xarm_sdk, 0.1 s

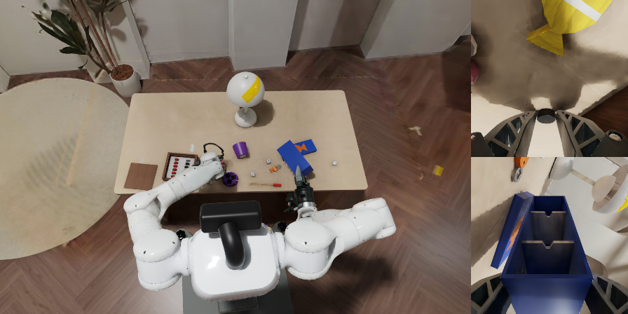R 401 -323 89, 100 -3 1, 1 47 88, 60. L 526 106 12, 56 18 -81, -31 95 -1, 18. Camera -133 0 1251, 47 -3 -88, -6 -100 0
right.set_servo_cartesian([401.3, -323.3, 89.0, 89.7, 27.8, 88.4])
right.set_gripper_position(602)
left.set_servo_cartesian([526.3, 106.1, 12.3, -179.3, 35.6, -161.3])
left.set_gripper_position(178)

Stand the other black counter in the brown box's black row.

right.set_servo_cartesian([401.3, -323.9, 95.4, 91.3, 25.9, 89.2])
right.set_gripper_position(482)
left.set_servo_cartesian([525.8, 106.4, 21.7, -178.4, 35.3, -159.4])
left.set_gripper_position(39)
